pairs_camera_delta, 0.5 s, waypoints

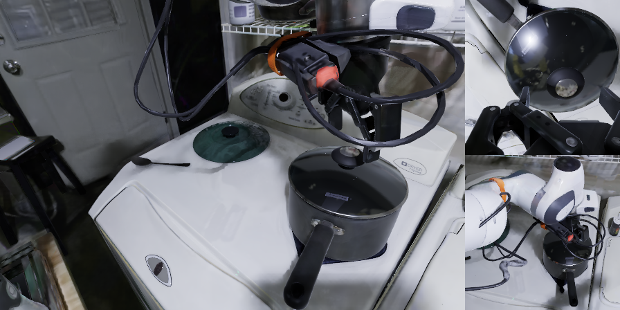R 186 -15 411, 24 78 58, -24 -53 81, 88. Camera 433, -8 -82 -57

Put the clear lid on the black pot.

position x=-16 y=-66 z=-43 rotation rx=+0.7 ry=-0.1 rz=-0.2
